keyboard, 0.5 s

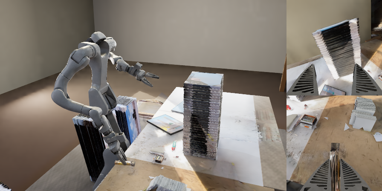R -125 1026 1479, 47 88 -6, -10 -2 -99, 27. L 97 610 2008, 88 35 -33, -44 29 -85, 119. Camera 1095, 0 34 94, 100 0 0

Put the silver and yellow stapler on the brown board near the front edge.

R> f38 s25 e7 x6
